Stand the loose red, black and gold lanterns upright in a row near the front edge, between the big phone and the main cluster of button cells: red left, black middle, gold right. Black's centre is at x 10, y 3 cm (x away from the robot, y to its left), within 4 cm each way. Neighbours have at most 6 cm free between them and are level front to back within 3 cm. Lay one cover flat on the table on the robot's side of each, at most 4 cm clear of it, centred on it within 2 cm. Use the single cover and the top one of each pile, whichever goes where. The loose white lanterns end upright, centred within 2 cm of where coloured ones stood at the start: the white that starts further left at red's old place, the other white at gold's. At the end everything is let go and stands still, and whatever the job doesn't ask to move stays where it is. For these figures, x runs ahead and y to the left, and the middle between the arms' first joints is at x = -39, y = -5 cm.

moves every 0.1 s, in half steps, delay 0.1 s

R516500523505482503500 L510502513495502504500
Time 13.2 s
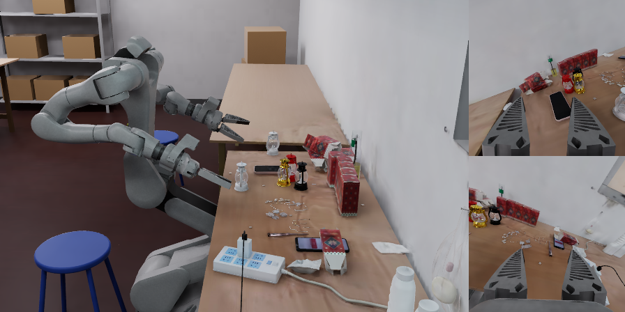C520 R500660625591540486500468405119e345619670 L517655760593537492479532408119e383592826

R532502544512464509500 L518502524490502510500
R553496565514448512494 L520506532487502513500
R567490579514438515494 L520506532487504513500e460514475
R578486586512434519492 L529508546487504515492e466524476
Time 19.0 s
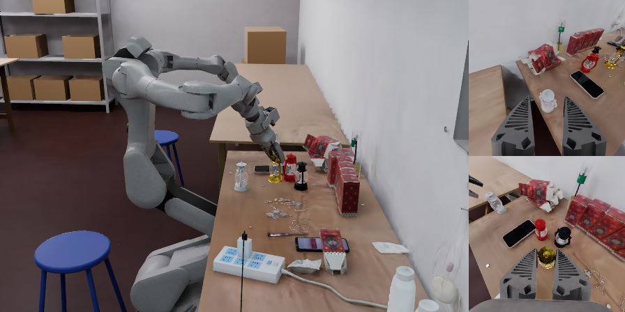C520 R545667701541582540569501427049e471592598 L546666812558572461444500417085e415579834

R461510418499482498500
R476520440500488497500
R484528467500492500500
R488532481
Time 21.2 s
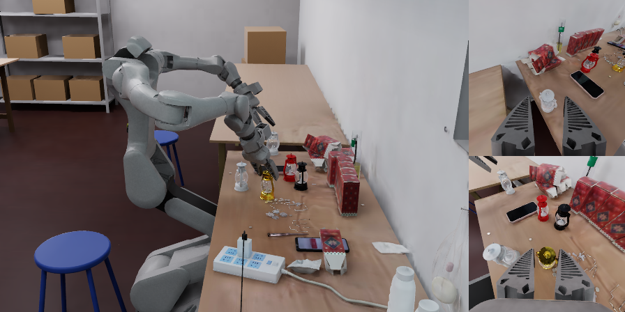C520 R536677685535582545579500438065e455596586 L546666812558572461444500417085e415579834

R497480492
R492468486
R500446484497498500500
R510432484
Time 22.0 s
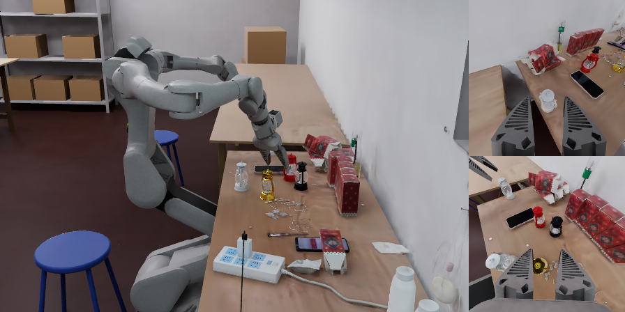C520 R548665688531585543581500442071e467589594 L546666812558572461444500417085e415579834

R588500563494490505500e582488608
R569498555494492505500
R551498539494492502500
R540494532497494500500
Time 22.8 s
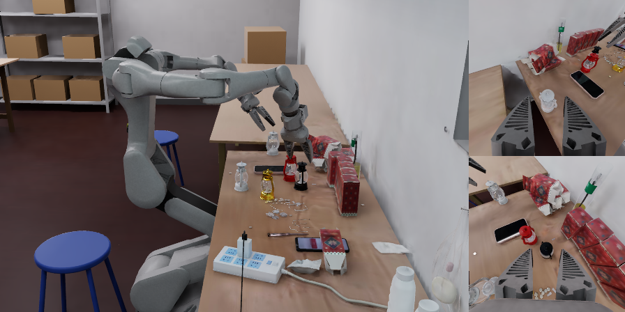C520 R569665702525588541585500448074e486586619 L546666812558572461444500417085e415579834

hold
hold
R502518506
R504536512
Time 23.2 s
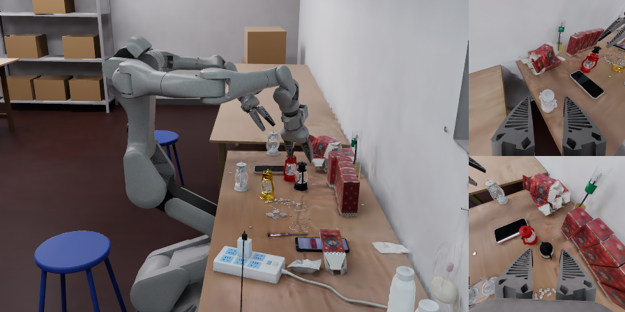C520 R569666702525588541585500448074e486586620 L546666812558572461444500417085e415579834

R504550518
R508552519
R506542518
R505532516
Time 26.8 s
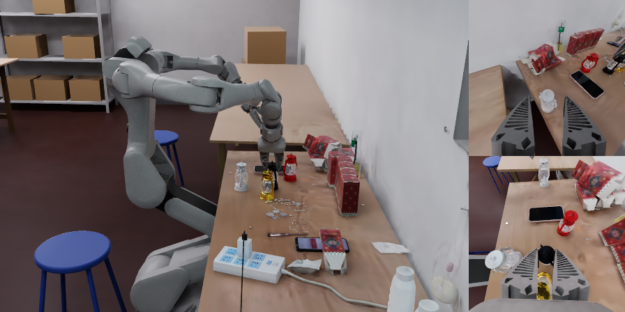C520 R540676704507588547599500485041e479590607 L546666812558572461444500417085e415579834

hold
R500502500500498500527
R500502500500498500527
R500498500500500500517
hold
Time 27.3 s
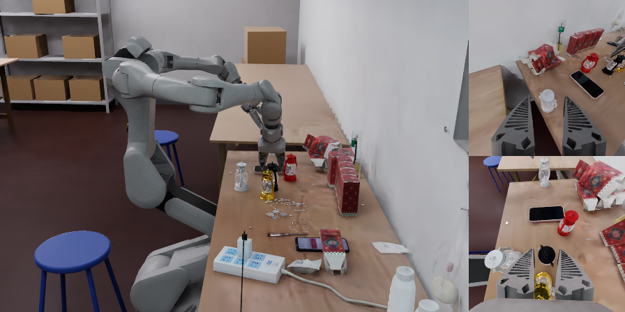C520 R540676704507588547599500486065e479589607 L546666812558572461444500417085e415579834

R500482490
R499466483
R513442487500504500500
R529428498500508500500
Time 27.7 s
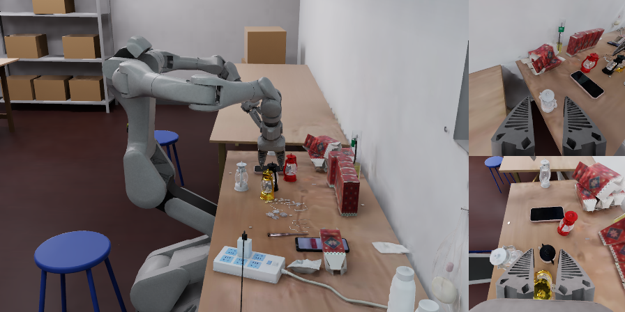C520 R540673703506588547599500485066e479588607 L546666812558572461444500417085e415579834

R562444543500514497507
R583470583500518497507
R572492591500516500507e548524610
R554506579500514503505e535528602
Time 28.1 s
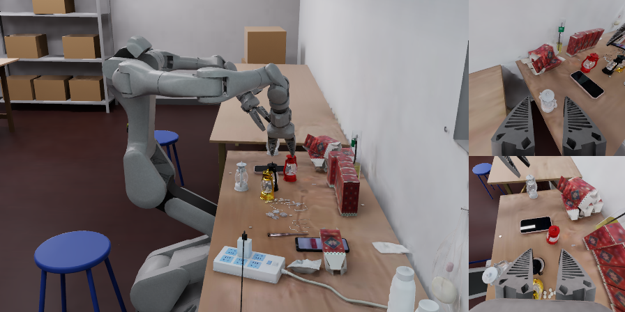C520 R553663712513588546597499475072e485585617 L546666812558572461444500417085e415579834

R533516558500510503500
R527508545500506500500
R515504526
R507506512
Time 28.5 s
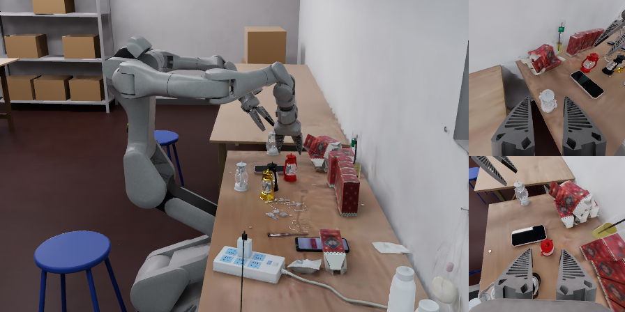C520 R560665722515588545595500469075e489588631 L546666812558572461444500417085e415579834

R504504505
hold
R502498503
R502498503
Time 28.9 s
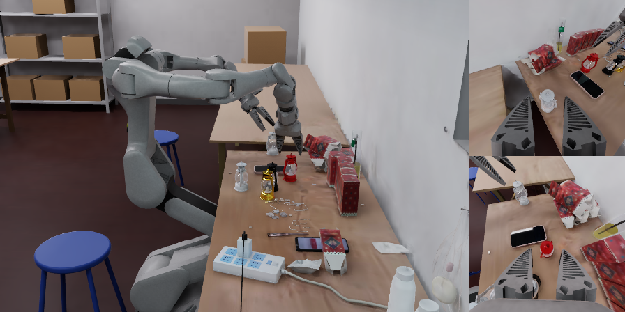C520 R561666723515588545595500469075e489589632 L546666812558572461444500417085e415579834

R502498503
R501496502
R501496502
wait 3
R503518508
R504534515
R502548522
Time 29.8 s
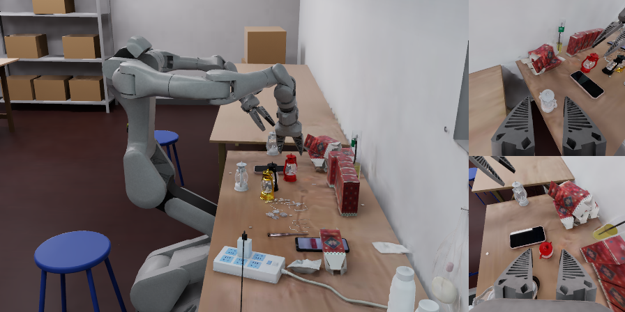C520 R562667725515588545595499469075e489590633 L546666812558572461444500417085e415579834

R502554522
R501546517498500501496
R501536514
R498522507498500501495
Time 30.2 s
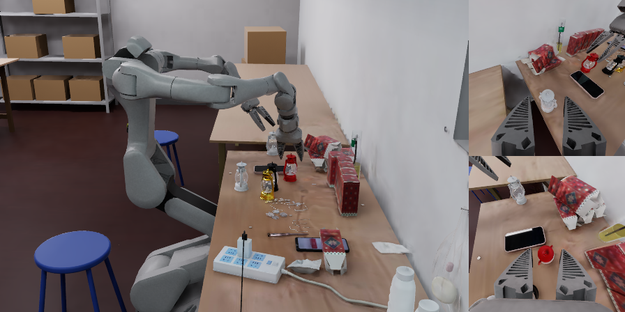C520 R563675729515588545595500468073e489594638 L546666812558572461444500417085e415579834

R496512501498500501490
R496508498498500501490
R498508497498500501490
R498508497498500501490
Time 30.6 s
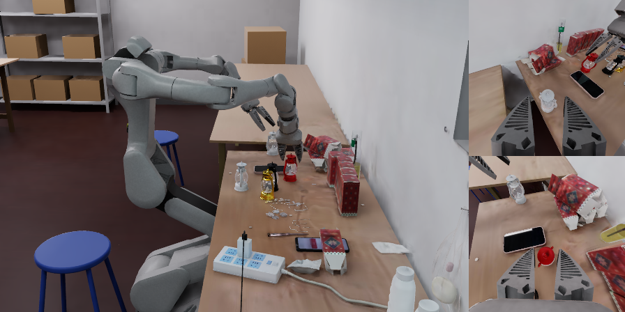C520 R563677729515588545595500468060e489595639 L546666812558572461444500417085e415579834

R496504498500500500490
R497502500500500500490
R499500498501500502490
R500500500501500502490
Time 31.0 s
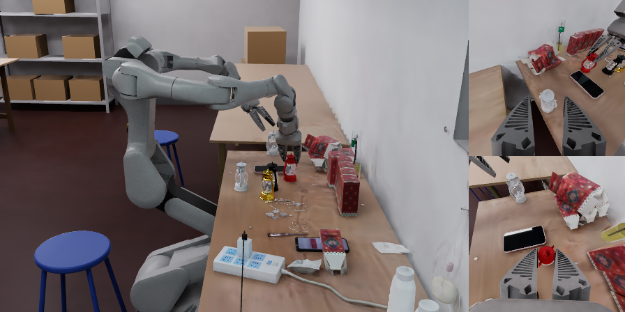C520 R563677729515588545595500468044e489595639 L546666812558572461444500417085e415579834

R500500500500500500490
R500500500500500500495
R500500500500500500495
R498480501500500500495
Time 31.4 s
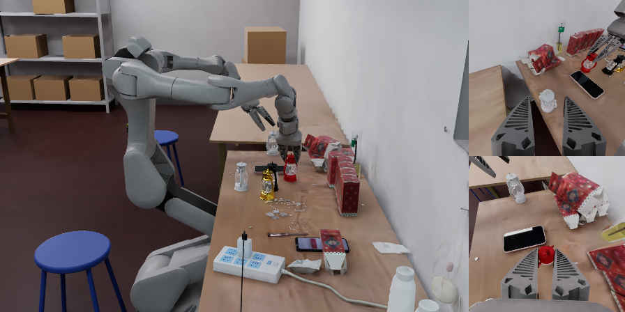C520 R563677729515588545595500468041e489595639 L546666812558572461444500417085e415579834

R497460500500500500505
R481440495500498500500
R463430491500496500500
R436452484499494498500
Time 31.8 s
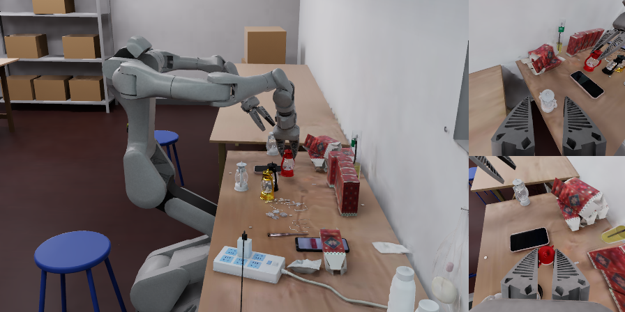C520 R558670729513588545595501470041e489592636 L546666812558572461444500417085e415579834

R414474478500492497500e484514434
R424506478500494500500e481526444
R440536478
R467538487498498501500
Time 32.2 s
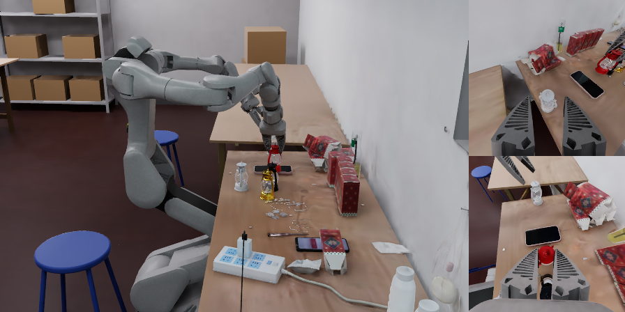C520 R544667727512588546597500475041e487593626 L546666812558572461444500417085e415579834

R482534494
R495528497
R499526498
R502520499e498496491
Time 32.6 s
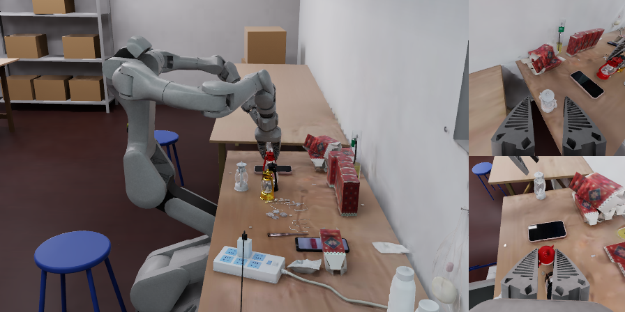C520 R540673726511588545597500476041e486597624 L546666812558572461444500417085e415579834

R503516498e499492493
R512500499
R510500500
R506500498
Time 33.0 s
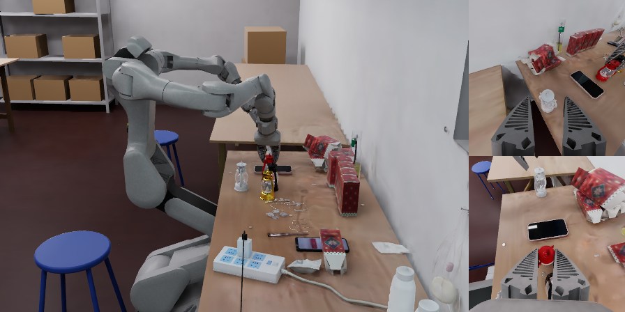C520 R540677726511588545597501476041e485597623 L546666812558572461444500417085e415579834

R506500498
R504500499
R504498499
R504498499
R504498499
R504498499
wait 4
R502500499502500499527 L506512498499512498495
R500500500502500499527 L512524493498522497495
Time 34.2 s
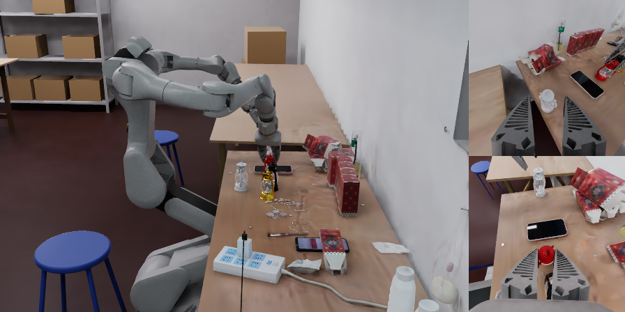C520 R540676725511588546597500475046e485597623 L546667811557572460443500418083e417579833

R497498500500500500517 L522532493499522496500
R496498501 L530534487499522496500
R495486494 L529526482499514496500
R492472486 L530514484500506497500
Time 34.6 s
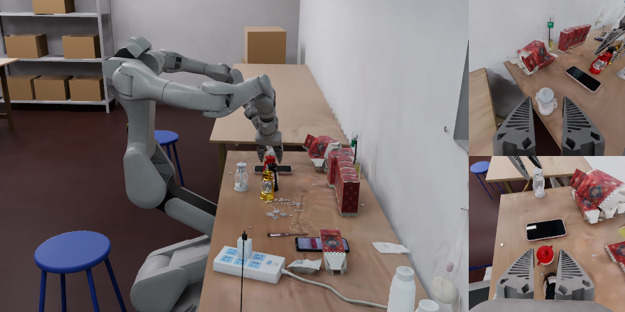C520 R541676725512588546597500475066e485596622 L548675809551570451431499427079e428579832

R486456473e498462471 L520512487e522512496
R479448463498498501500e493456462 L517510492e510516500
R458448444494496499505 L521488494499500496495
R429454431493494501505 L513488497499500496495
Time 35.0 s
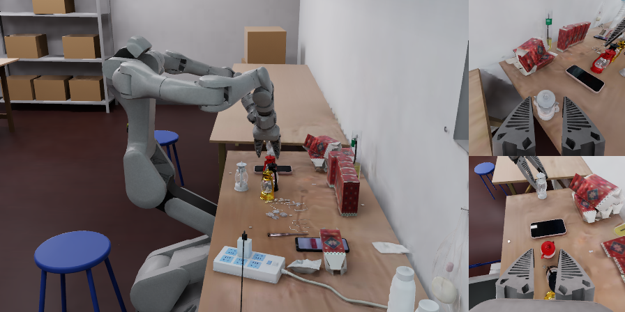C520 R536668720511589545597500477067e484590616 L551678806550570450430499428078e433580831

R415474427491492502507 L503498500502500499490
R409490429490492500505 L501500502500500500490
R422498442493492501505e466470447 L500502503500498500490e490520503
R436500454493494501500e471466457 L500500503500498500490e487526505
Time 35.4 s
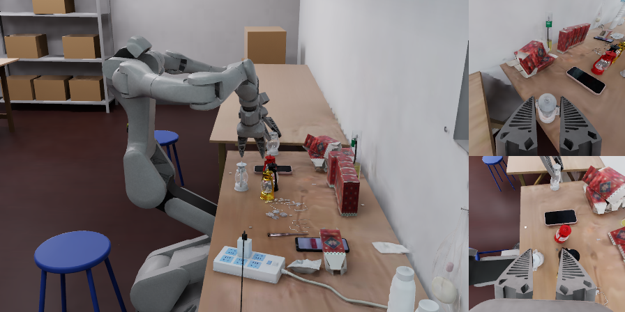C520 R519665706507591540598500483073e478586605 L552678806551570450430500429063e433581831

R458496469494496499500 L507490499499500498490
R466498476 L502500499500500500490
R479506483 L499502498500500500490e490524503
R492510493e495480494 L497504500500500500490e485530504
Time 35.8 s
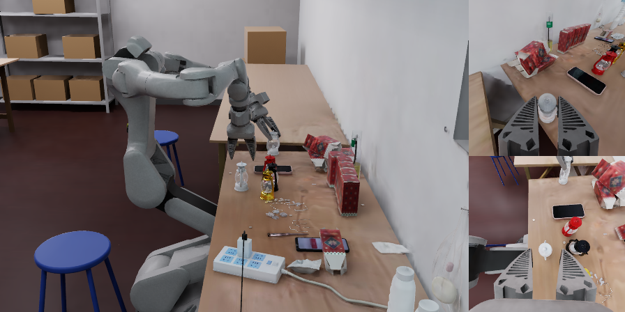C520 R511664701506592538599500485075e475582600 L553677806552570450430500428052e432583831

R495508497e499478498 L500500500500500500495
R505492503 L500502500500500500495
R500496503 L499502498500500500495
L499502498500500500505
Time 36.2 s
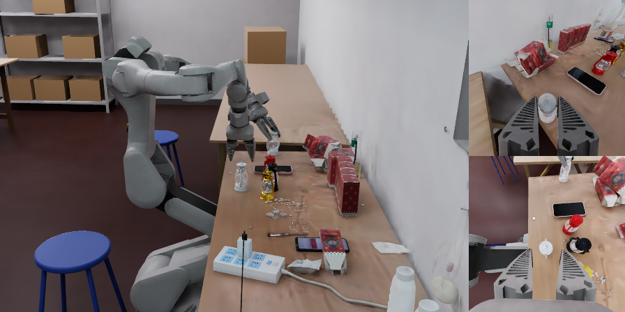C520 R510665700506593537599500485075e474579599 L553677806552569450430500428052e431585832

L499492498
L499482498
L502464486500502500500
Re500480500 L500460474501504502500
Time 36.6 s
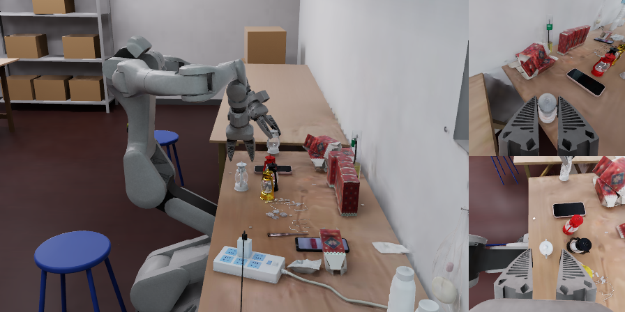C520 R510665700506593537599500485075e474579599 L553674806552569450430500428052e430586832

Re500474500 L505462445501508502500e500510500
R508492504 L510466419501512502500e512512499
L525460392498514497500
L529470378499516496500
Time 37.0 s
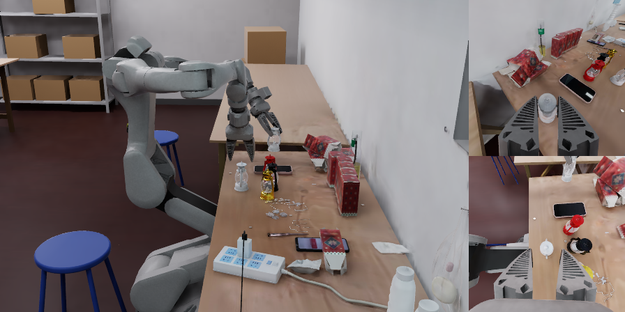C520 R510665701506593538599500485075e474577599 L554668793547570447426499433052e431585832

L526482381500516497500
Re500478500 L528484387500516497500
Re499478498 L530480390502518496500e559488487
R506494501 L542460391503516490500
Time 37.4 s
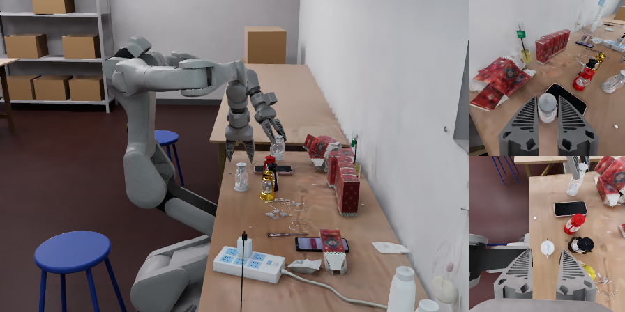C520 R509666700505593537599500485075e474575598 L555671769539571441419496441052e442581829

L554448368499518488500
L557444346499520488500e572598482
L555446333497522490500e584604467
L546450342493520491500
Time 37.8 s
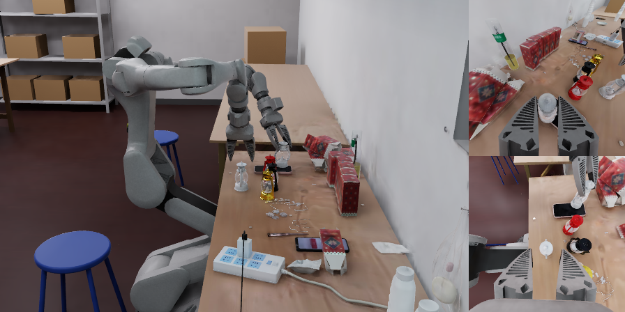C520 R510665700506593537599500485075e474574598 L559671748533572439413498451052e452591827

L533482393495514494500
Re500484500 L524500423496510495500
Re500484500 L515516455
R507496502 L509522470
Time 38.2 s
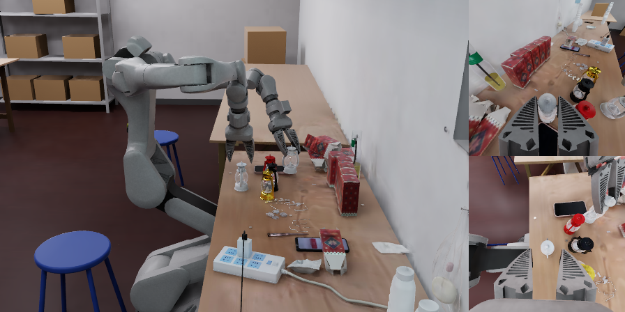C520 R509666700505593537599500485075e473573598 L564670729529570435409500459052e464601820

R501500502 L509522485
L504520492
L503516498
L503514498
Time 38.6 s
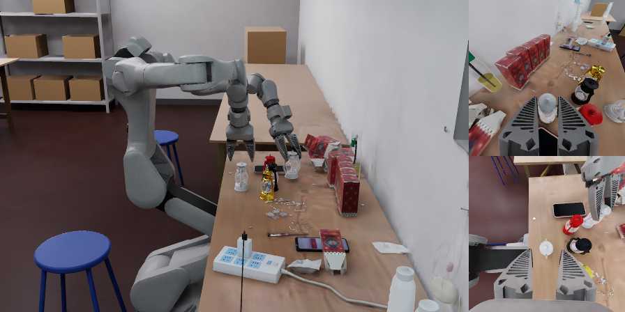C520 R510665700506593537599500485075e473572598 L565675726529570434409500459052e465604819

L503510498
L503506498
L503504498
L503502498
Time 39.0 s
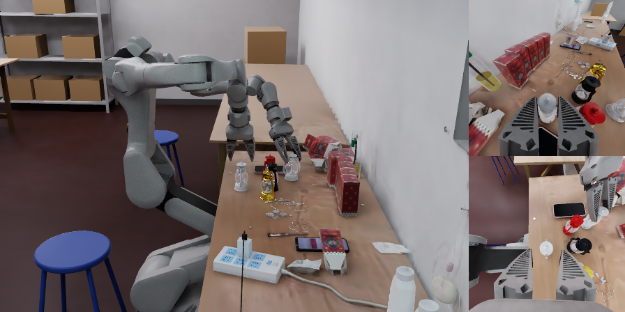C520 R510665701506593538599500485075e473572598 L565676726529570434409500459052e465604819

L503500498
L503500498
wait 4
R501518507 L500498500500502500524
R500534516 L500498500500502500524
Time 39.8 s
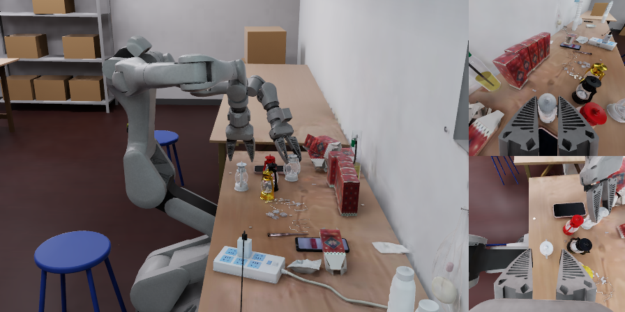C520 R510666701506593537599500485075e474572599 L565677726529570434409500459056e465605818

R496548521 L500496500500500500516
R496552524 L498496501
R496544518498498501496 L493486513
R495534514 L489476524
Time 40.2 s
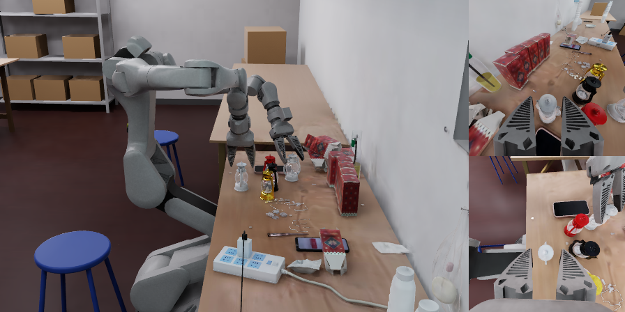C520 R510674704506593537599500485075e476576602 L565676726530569434409501460074e465604819

R498518507500498500495 L478464543
R498508501501500502490e499514498 L471456553
R497504500501500502490 L461452584501494502500
R500502500500500500490 L455450604501490502500
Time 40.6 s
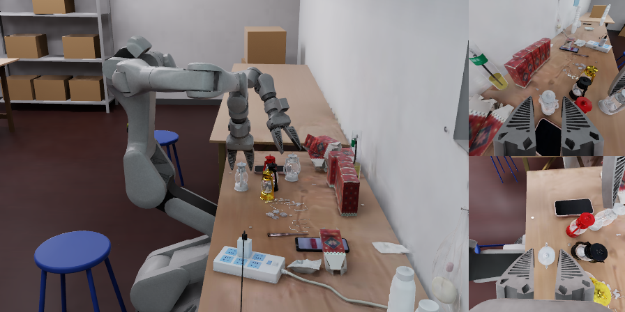C520 R510677706505593537599500486063e477579603 L562665735531568434409501458075e458597823

R499500498500500500490 L453476603504490505500e424450529
R499500498500500500490 L454498587505490506500e434478519
R500500500500500500490 L454516559502492509500
R500500500500500500490 L455526540500496510500
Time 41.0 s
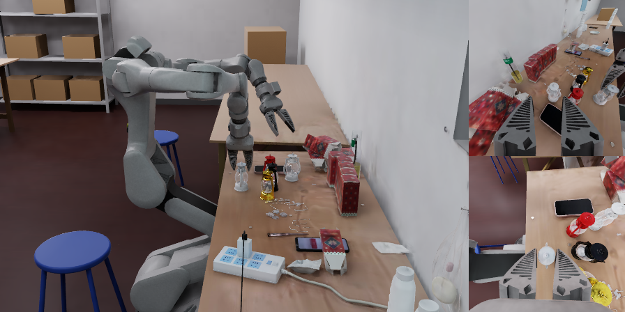C520 R510677706505593538599500486048e477579603 L558654753538568437413503451075e445588829

R500500500500500500490 L472518519501498507500e482520504
R500500500500500500490 L485518507e496520501
R500500500500500500495 L493504495
R500500500500500500495
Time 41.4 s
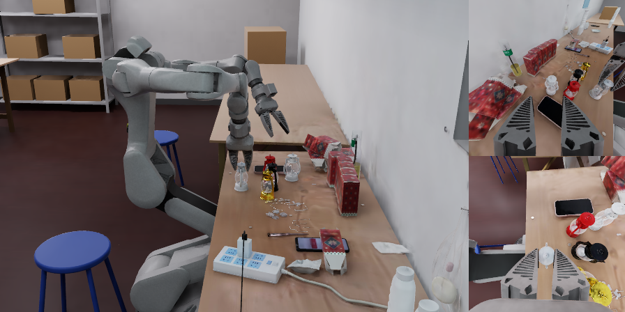C520 R510677706505593538599500486041e477579603 L553657757536570438413500450075e441590830

R500500500500500500495
R500500500500500500505
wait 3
R500480500
R502460499
R504432499
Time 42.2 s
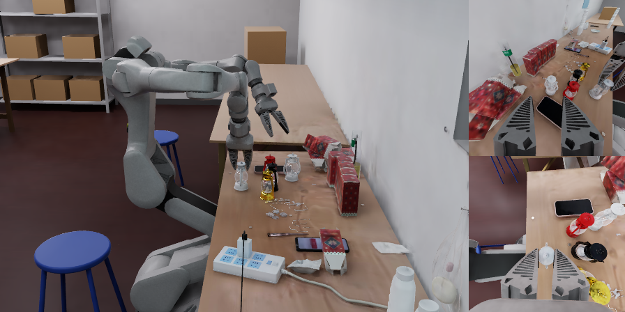C520 R510675706505593538599500486041e477578603 L553657757536570438413500450075e441591830

R507414499 Le500534497
R517390502 Le500540497
R525374503 L502494493
R549374507
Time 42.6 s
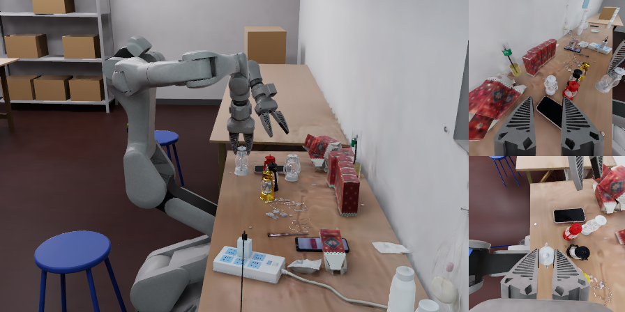C520 R511657706504592538599501486041e477569604 L553657757536570438413500450075e441594830

R567382511
R600418518
R621452525 Le500524497
R625494529 Le500522497
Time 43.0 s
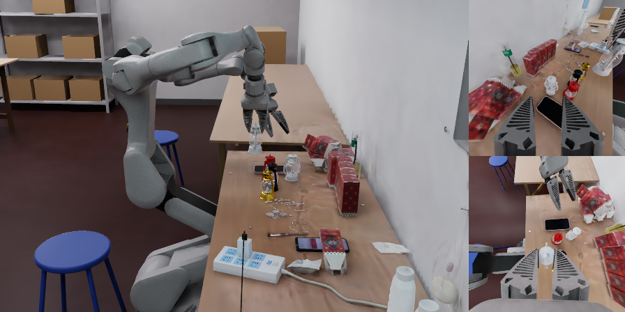C520 R527638708505593537599501485041e481558612 L553657757536570438413500450075e441595830

R624518532 L499498496
R598566528
R573602524
R541620516e522590534
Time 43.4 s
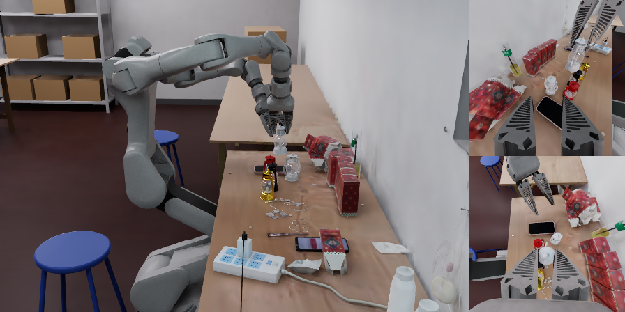C520 R550644713506593537599499485041e487563625 L553657757536570438413500450075e441597829

R520620512e513592523
R501602512
R501582507
R501560504
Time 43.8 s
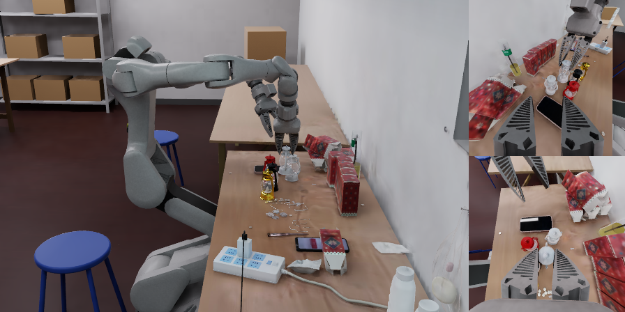C520 R555665714506593537599500485041e490577630 L553657757536570438413500450075e441597829

R498550501
R500536503
R500530500
R500524500
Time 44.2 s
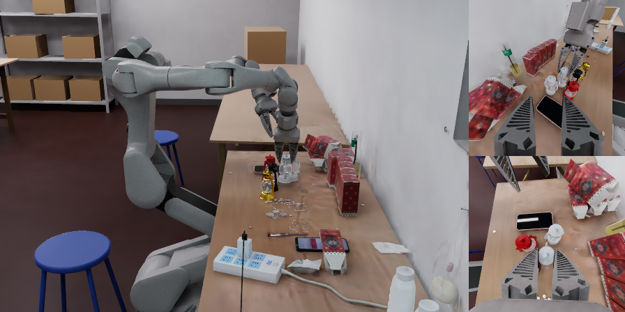C520 R555673715505592538599500485041e490582630 L553657757536570438413500450075e441597829

R500520500
R500514500
R500512500
R502510499
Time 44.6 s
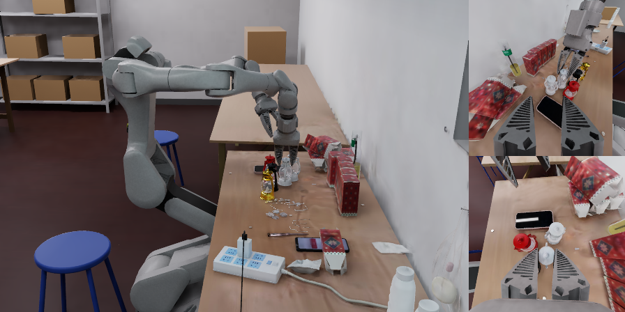C520 R555675715505592538599501485041e489584630 L553657757536570438413500450075e441597829

R502506499
R500504500
R500504500
R500504500
hold
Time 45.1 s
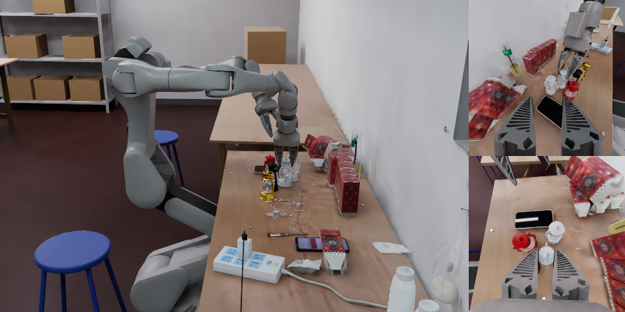C520 R555676714505593538599500485041e489584630 L553657757536570438413500450075e441597829

hold
hold
hold
R500500500500500500519
R500500500500500500519
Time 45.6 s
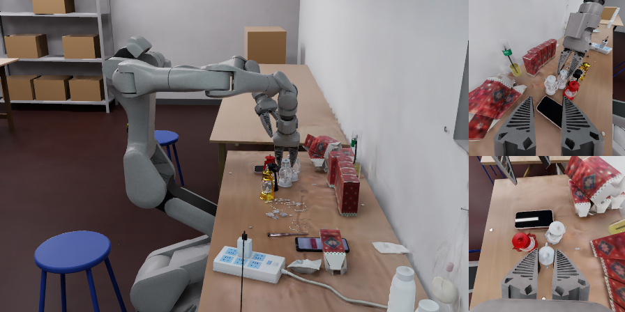C520 R555677714505593538599500486044e489584630 L553657757536570438413500450075e441597829

R500498500500500500513
R502496499
R501482494
R498468491
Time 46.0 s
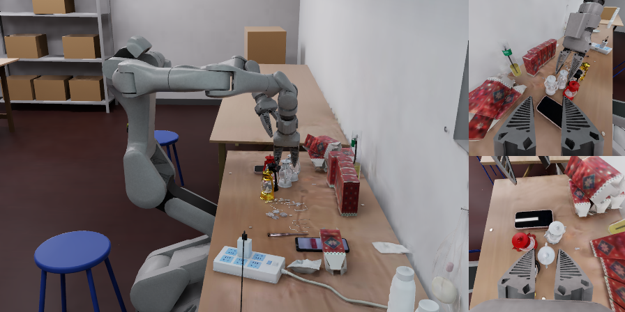C520 R555676714505593538599500486058e489583630 L553657757536570438413500450075e441597829

R497446480499496498500
R495432471499492498500
R493422442493470495500
R490416419490450490500
